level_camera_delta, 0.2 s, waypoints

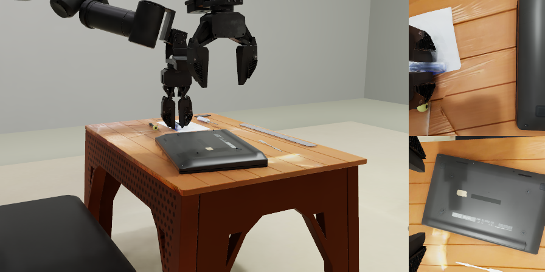R 39 126 1009, 1 100 0, 88 -1 48, 82. L -81 266 1350, 0 100 0, -96 0 -27, 14. Camera 284, 0 22 98, 100 1 0

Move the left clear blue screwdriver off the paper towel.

R500500500500500500500 L500489500500500500492
